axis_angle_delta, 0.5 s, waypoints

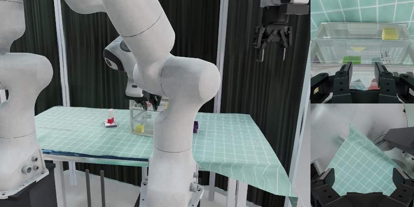R 203 -528 373, -1 -1 -100, -61 79 0, 85. L 375 -104 143, 57 -9 -82, 16 99 1, 34. Camera -732 -339 468, 95 18 -26, 19 -98 0

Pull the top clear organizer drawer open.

right position: 0.0 0.0 0.0; rotation: -0.04 -0.77 0.64 0.1
left position: 0.3 -0.2 -0.2; rotation: -0.86 0.42 -0.29 0.5; gripper: 4.7
